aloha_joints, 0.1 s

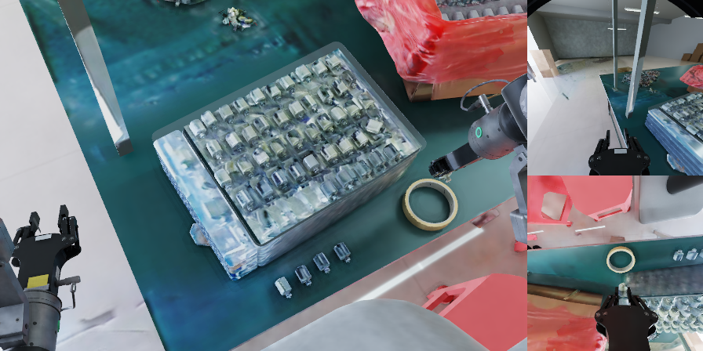R joints 103 110 -117 -125 -52 -57 51, 269 -410 124, 23 -3 -97, 14 99 0, 18. L joints 10 34 17 -125 -34 32 14, 469 151 181, 88 -29 -37, -31 -95 0, 33. Camera 100 19 841, 38 -22 -90, -50 -87 0
[0.174, 0.590, 0.290, -2.175, -0.602, 0.560, 0.249, 0.47, 1.796, 1.919, -2.044, -2.183, -0.914, -0.993, 0.888, 0.26]

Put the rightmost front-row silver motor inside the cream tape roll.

[0.174, 0.590, 0.290, -2.175, -0.602, 0.560, 0.249, 0.48, 1.659, 1.854, -2.169, -2.126, -1.165, -0.811, 0.667, 0.04]
